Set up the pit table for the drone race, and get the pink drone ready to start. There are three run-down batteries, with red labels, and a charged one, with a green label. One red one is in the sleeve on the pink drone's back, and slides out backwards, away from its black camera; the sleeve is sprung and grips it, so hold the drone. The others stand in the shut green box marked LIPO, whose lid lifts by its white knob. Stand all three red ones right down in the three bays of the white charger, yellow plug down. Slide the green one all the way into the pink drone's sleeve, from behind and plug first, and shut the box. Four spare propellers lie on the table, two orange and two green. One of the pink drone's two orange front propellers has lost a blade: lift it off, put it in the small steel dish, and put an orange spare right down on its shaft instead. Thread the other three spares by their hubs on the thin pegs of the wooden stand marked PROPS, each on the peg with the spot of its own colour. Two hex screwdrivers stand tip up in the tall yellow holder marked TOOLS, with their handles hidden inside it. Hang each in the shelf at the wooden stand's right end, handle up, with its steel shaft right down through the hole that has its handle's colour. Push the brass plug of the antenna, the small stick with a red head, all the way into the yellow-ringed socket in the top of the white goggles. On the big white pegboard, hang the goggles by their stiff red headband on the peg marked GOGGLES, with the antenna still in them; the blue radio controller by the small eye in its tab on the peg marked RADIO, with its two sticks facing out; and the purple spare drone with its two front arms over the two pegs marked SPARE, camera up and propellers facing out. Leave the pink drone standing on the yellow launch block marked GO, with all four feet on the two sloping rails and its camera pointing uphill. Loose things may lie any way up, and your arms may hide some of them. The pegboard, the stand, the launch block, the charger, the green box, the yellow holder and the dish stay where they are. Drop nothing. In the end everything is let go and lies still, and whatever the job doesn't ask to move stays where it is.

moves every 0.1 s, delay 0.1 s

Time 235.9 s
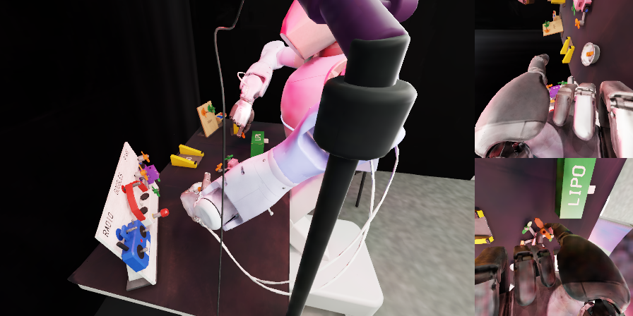C534 R505614470495595532574483565014e547540548 L469614384514527595432573489061e543535329

R498501486499499500500 L503500509497508503500
R497502486 L503500509497508503500
R497502486498499500500 L503500509497508503500
R498503486 L503500509497508503500
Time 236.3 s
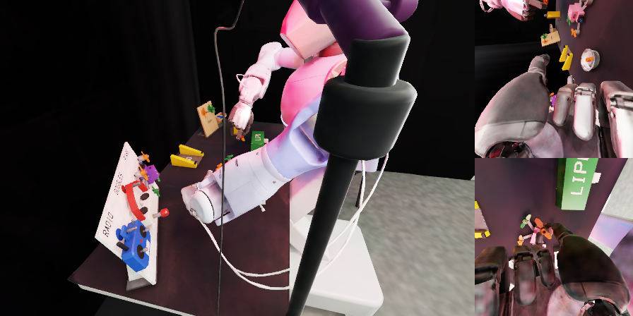C534 R504615465494595530573483566014e544541544 L471614387524532592428569495061e540534330

R498503486498499501500 L503500510497508503500
R498504486498498501500e492498490 L503500510497508503500
R497505487e492498490 L503500509497509504500e496503502
R497506487498499500500 L503500509498509504500e497504502
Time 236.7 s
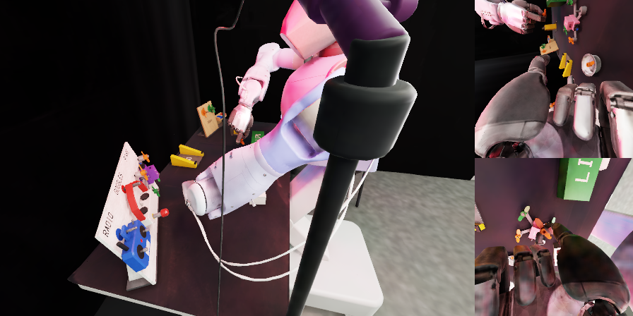C534 R503617459493596528572485568014e541542541 L472614392534537587424565502061e537534332

R498506487498498500500 L503501508498508503500
R498506487498498501500 L503501509497508503495
R498507487498499501500 L503500510497508503495
R498507488498499500500 L503500510497508503500
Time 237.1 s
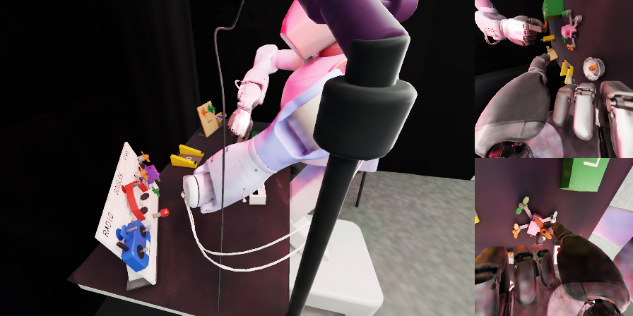C534 R503620455492596526571487569014e538544538 L474615395541541581422563507056e535534334

R498507487497498500500 L503500509497508503500
R498508488497498500500 L503500509497508503500
R498509489498498500500 L503500509497508503500
R498509488498498501500 L503500509497508503500e497504502
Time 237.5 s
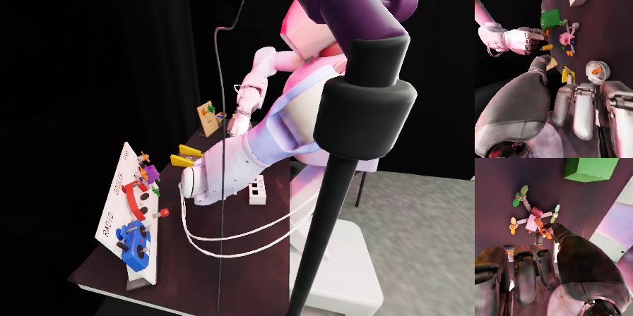C534 R502623449491597522569490572014e536546534 L475615400550547573421559515056e533534336

R498508488497499501500 L502500509498508503500e498505502
R499504493 L502501504499504502500
R499505493499499500500 L502500506498505502500
R498508490498498500500 L502500508497507503500
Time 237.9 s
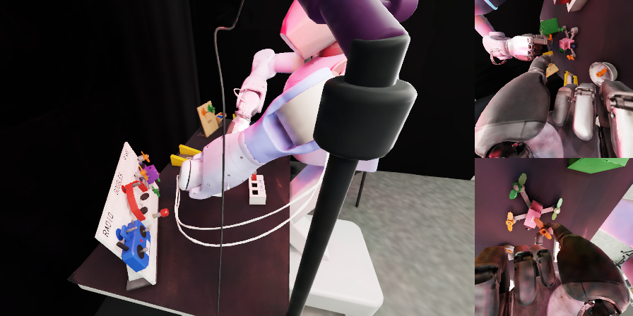C534 R501626446491598520568492573014e535549532 L477615402554551567421557521056e531534337

R498509489497498501500 L503500510497508503500
R498509490 L503500509497508503500
R499505493 L501500505499505502500
R499504493498499500500 L501500505499504502495e500505500
